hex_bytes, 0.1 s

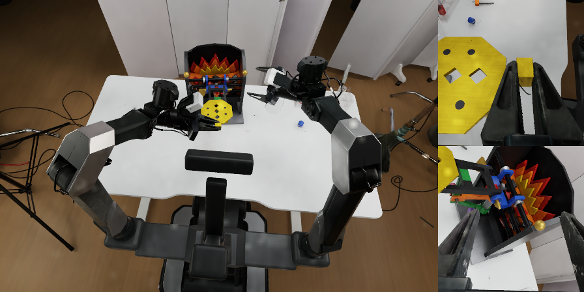R 121 577 566, -80 28 53, 33 -54 77, 75. L -5 625 433, 94 35 5, 7 -4 -100, 14. Camera 902, 1 87 50, 100 -1 0

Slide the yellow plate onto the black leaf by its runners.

8008008008008008003197E280C8207E87EC809FFF
